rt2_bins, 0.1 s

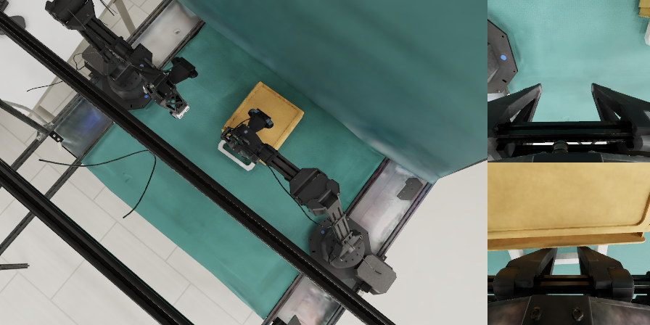R 51 -10 57, -2 -4 -100, 1 -100 4, 26. L 0 254 179, -1 -1 -100, -2 -100 1, 65. Camera -223 -231 1509, 17 13 -98, 63 -78 0

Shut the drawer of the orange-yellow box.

0 128 128 128 128 128 128 155 128 128 128 128 128 128 2
